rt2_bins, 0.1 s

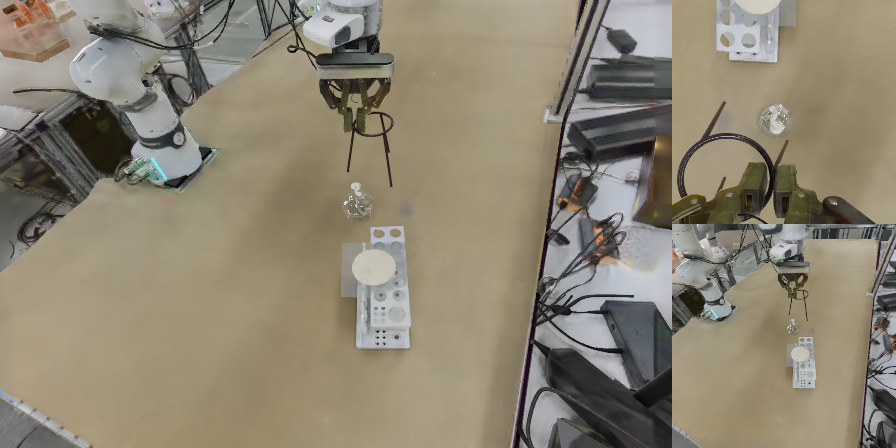R 591 6 257, -8 -4 -100, -91 -40 9, 7. Camera 884 -595 724, -35 56 -75, 90 41 -12

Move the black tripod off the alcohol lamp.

0 136 137 128 128 128 128 254
